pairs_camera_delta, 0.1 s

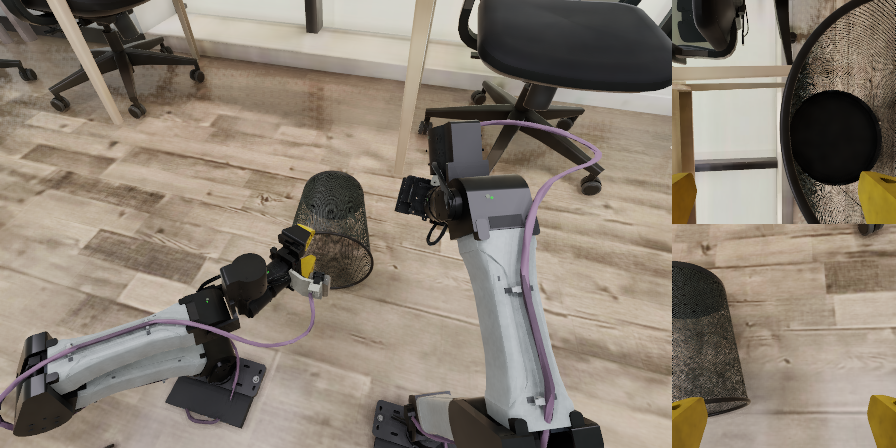R 178 -37 583, 13 -6 99, 96 24 -11, 77. L -57 49 688, 60 -53 60, -3 74 67, 80. Camera 810, 0 -63 -78

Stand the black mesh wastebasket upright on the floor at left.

R: position x=+0 y=+0 z=+0 rotation rx=+0.1 ry=-0.1 rz=+0.0 grip=-1 | L: position x=+19 y=-22 z=+22 rotation rx=-0.8 ry=+1.2 rz=-0.4 grip=-1
